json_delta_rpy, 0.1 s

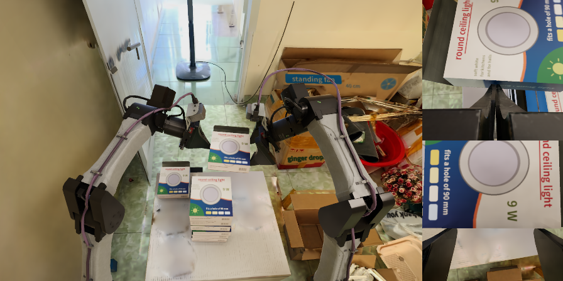R 371 -125 295, 7 79 -61, 99 -13 -6, 86. L 398 12 292, -8 -94 -33, -100 7 2, 0. Camera -60 16 835, 66 -2 -75, -1 -100 2

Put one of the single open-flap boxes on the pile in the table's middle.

{"right": {"position": {"x": -10.0, "y": 6.2, "z": 0.7}, "rotation": {"roll": 0.1, "pitch": 0.1, "yaw": 0.5}, "grip": 1.00}, "left": {"position": {"x": -11.8, "y": 6.5, "z": -0.7}, "rotation": {"roll": 0.8, "pitch": 0.1, "yaw": 0.0}}}
